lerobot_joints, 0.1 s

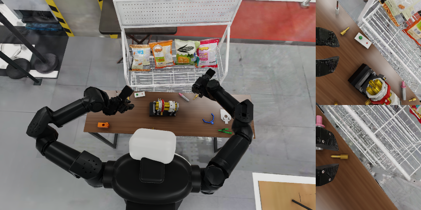R joints 98 -139 -80 -71 -161 16 -64, 560 -268 81, 14 -10 -99, -60 -80 0, 29. L joints -78 66 -79 -124 110 59 37, 426 175 188, 40 -23 -89, -66 -74 -10, 20. Camera 4 -26 1327, 35 2 -94, 5 -100 -1
{"right_j1.pos": 97.6, "right_j2.pos": -139.1, "right_j3.pos": -79.9, "right_j4.pos": -70.9, "right_j5.pos": -161.1, "right_j6.pos": 15.8, "right_j7.pos": -64.5, "right_grip.pos": 29, "left_j1.pos": -78.2, "left_j2.pos": 65.9, "left_j3.pos": -79.3, "left_j4.pos": -123.6, "left_j5.pos": 110.1, "left_j6.pos": 58.6, "left_j7.pos": 36.6, "left_grip.pos": 20}

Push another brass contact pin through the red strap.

{"right_j1.pos": 98.0, "right_j2.pos": -140.1, "right_j3.pos": -79.8, "right_j4.pos": -69.2, "right_j5.pos": -160.9, "right_j6.pos": 16.2, "right_j7.pos": -63.9, "right_grip.pos": 30, "left_j1.pos": -78.2, "left_j2.pos": 65.9, "left_j3.pos": -79.3, "left_j4.pos": -123.6, "left_j5.pos": 110.1, "left_j6.pos": 58.6, "left_j7.pos": 36.6, "left_grip.pos": 20}
